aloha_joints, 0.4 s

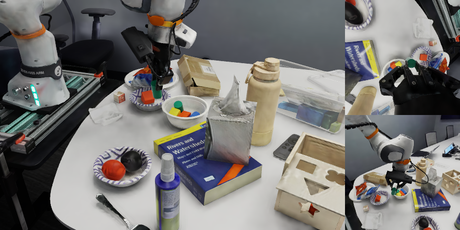R joints -2 -1 1 -148 15 135 -56, 389 27 147, -19 17 -97, -65 71 26, 29. Camera 689 -820 577, -24 82 -52, 96 28 0
[-0.028, -0.026, 0.017, -2.577, 0.258, 2.352, -0.970, 0.33]

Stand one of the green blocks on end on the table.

[-0.030, -0.072, 0.060, -2.749, -0.083, 2.515, -0.567, 0.00]
